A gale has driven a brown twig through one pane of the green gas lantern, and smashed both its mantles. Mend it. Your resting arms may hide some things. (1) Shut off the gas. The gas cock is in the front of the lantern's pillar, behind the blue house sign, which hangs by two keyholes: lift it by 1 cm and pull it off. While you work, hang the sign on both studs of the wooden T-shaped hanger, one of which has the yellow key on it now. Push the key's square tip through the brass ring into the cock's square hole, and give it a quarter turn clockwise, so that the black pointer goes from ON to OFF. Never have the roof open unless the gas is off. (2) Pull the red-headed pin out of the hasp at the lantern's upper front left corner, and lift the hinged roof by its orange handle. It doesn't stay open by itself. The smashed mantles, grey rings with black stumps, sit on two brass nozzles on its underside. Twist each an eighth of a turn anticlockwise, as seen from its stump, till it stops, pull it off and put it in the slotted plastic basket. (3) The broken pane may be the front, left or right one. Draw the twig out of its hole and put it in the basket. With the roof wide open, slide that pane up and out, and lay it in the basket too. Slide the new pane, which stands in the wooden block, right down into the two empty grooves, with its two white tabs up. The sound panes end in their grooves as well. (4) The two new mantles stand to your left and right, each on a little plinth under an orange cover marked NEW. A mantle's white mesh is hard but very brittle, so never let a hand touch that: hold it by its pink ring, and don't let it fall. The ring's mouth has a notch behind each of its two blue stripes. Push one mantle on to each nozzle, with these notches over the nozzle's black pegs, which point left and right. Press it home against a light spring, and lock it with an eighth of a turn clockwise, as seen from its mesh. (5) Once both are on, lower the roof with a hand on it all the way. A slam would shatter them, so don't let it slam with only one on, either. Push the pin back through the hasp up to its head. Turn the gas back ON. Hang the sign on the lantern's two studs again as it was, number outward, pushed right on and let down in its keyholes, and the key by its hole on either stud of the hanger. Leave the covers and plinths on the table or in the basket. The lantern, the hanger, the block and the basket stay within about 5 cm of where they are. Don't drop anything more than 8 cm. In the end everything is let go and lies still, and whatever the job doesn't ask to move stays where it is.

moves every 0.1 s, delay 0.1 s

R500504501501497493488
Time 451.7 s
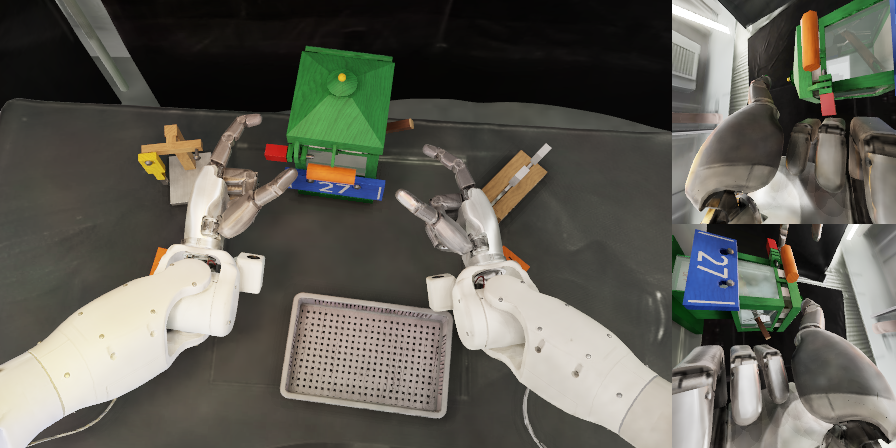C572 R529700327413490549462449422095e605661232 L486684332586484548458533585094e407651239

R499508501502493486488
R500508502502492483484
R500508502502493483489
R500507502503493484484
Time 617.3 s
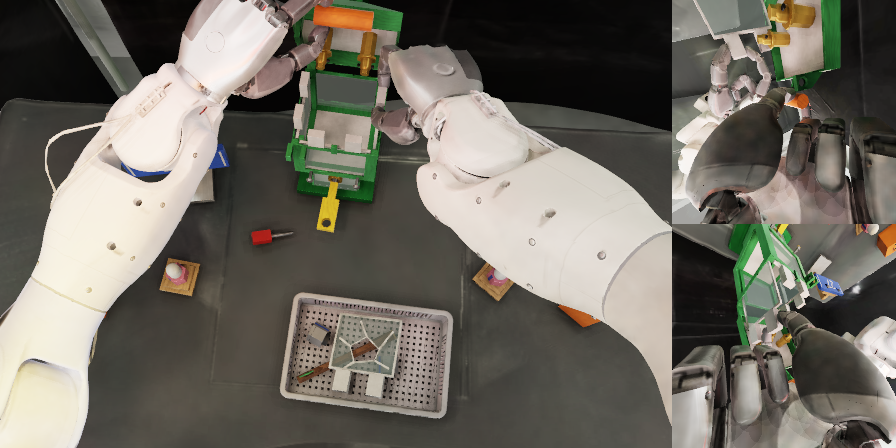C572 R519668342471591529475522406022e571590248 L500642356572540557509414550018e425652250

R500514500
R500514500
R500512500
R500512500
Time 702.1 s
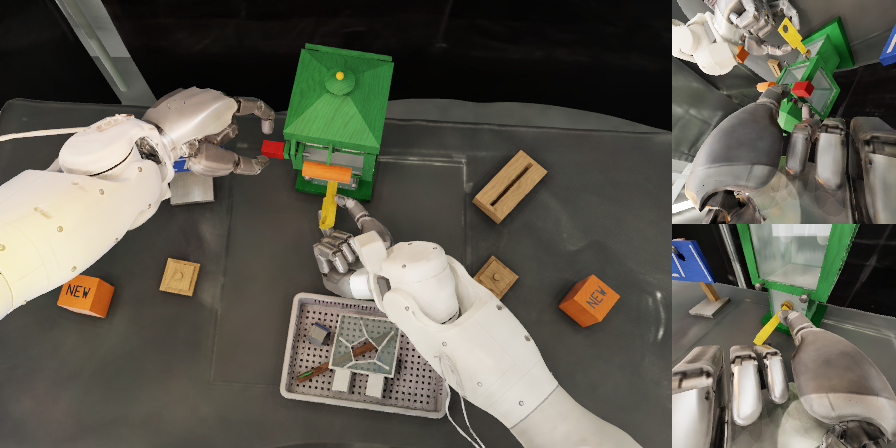C572 R501720326452501588562430535027e580684227 L478687337560580501508493599033e419610252

R499500499499495482490
R498500499497497482490e497488517
R498499499496498482490e497484520
R498500499496498482490
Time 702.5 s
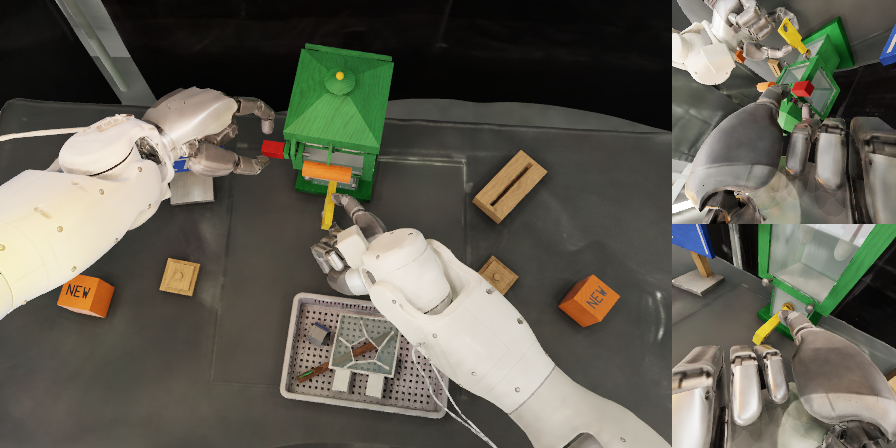C572 R500719325449517584537416540027e580678234 L478687337560580500508493599033e419610252

R498500499497499482490
R500500499497499481490
R500500499496499481490e489457532
R500500500496499481490e480433540
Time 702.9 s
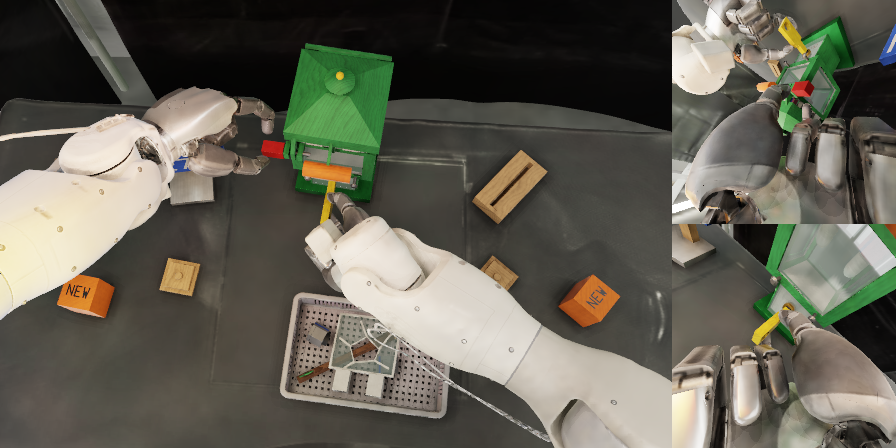C572 R500719325455534583512411543027e578665246 L478687337560580500508493599033e419610252

R499500500498499489490
R501499500499499496490e494483508
hold
hold
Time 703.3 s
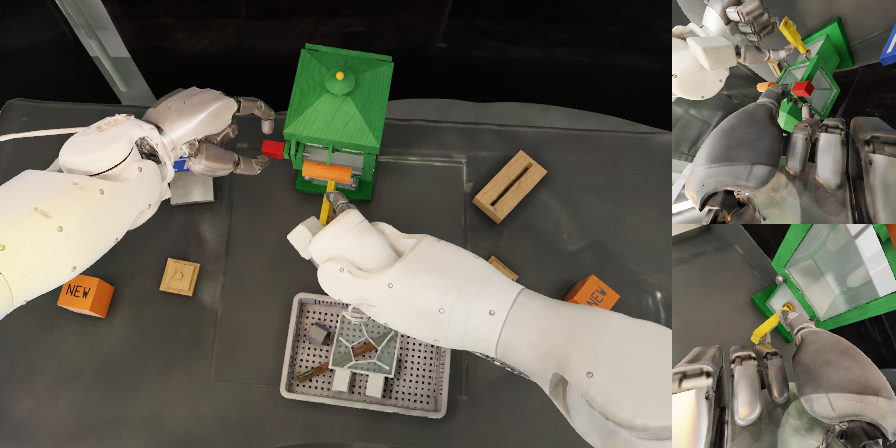C572 R500720325459542581500411546027e573650255 L478687337560580500508493599033e419610252

hold
hold
R500501499500500500522
R500501499500500500522
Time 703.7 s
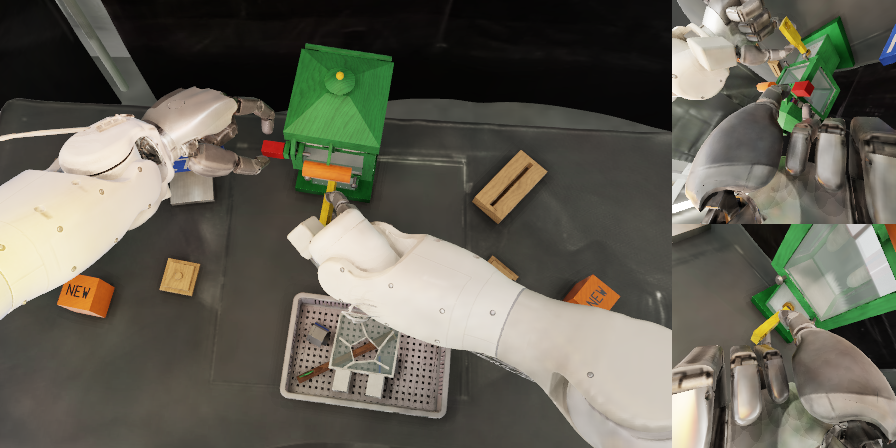C572 R500720325459542581500411546028e573650255 L478687337560580500508493599033e419610252

R500500500500500500515
hold
hold
hold
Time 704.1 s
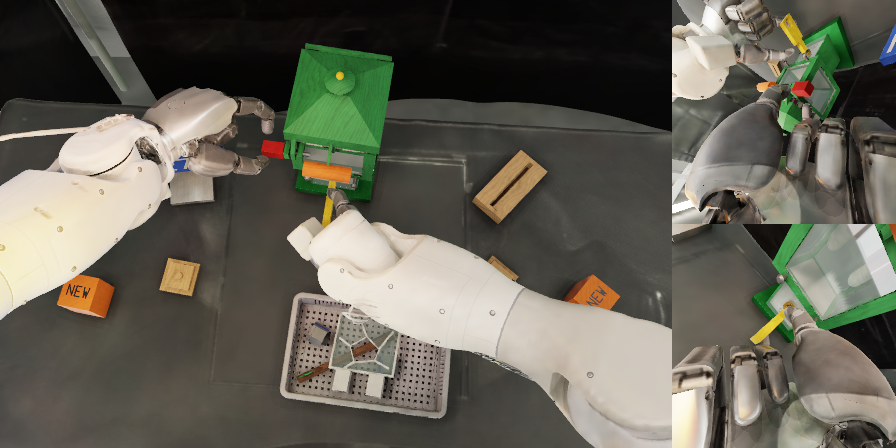C572 R500720325459542581500411546044e574649255 L478687337560580500508493599033e419610252

hold
R503500498
R506500496
R508500496
R508500496
R507499496e504484503
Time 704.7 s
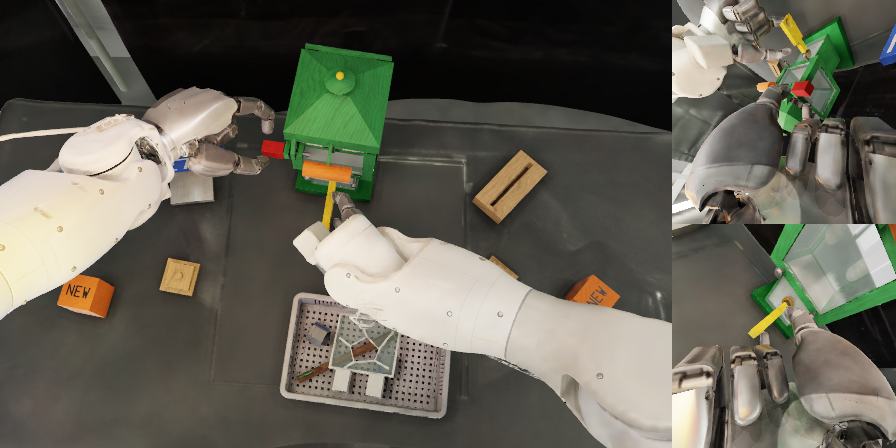C572 R501720324459542581500411546044e575648255 L478687337560580500508493599033e419610252

R506499497e502482504
R504498499
R504500498
R504500498e499486503
